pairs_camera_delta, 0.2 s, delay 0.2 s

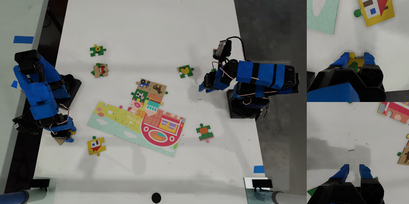R 172 -44 641, -21 30 93, -98 -12 -18, 18. L -273 112 619, -1 38 93, -8 92 -38, 26. Camera 636, 1 -37 -93

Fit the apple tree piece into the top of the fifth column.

R: position x=+0 y=+0 z=+0 rotation rx=+0.0 ry=+0.0 rz=+0.1 grip=-1 | L: position x=+0 y=+0 z=+4 rotation rx=-0.1 ry=+0.1 rz=+0.1 grip=-18
